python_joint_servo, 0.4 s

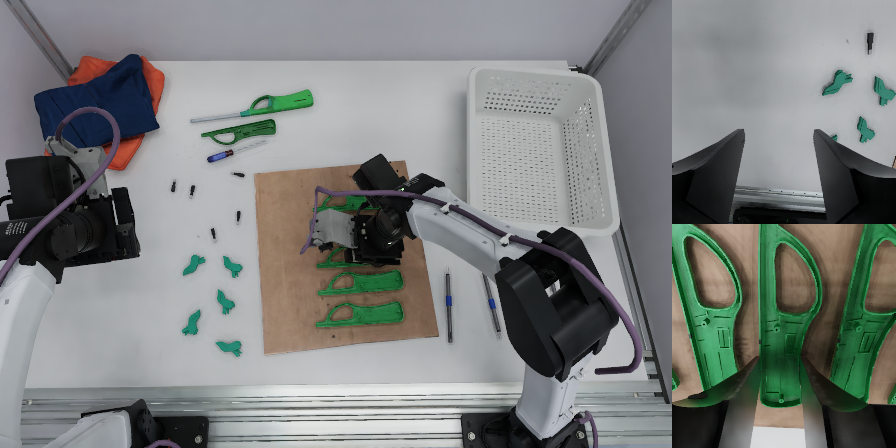R joints 33 115 78 -43 -18 -61, 311 -76 22, -4 34 -94, 100 9 -1, 33. L joints 8 73 61 -49 0 1, 277 346 151, 48 5 -88, 12 -99 1, 53. Camera 10 10 870, 39 -2 -92, -1 -100 1
right.servo_j([0.577, 2.007, 1.357, -0.754, -0.311, -1.068])
right.gripper.move(0.033)
left.servo_j([0.132, 1.271, 1.068, -0.857, 0.006, 0.016])
left.gripper.move(0.053)

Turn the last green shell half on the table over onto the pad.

right.servo_j([0.584, 2.011, 1.363, -0.742, -0.291, -1.054])
right.gripper.move(0.042)
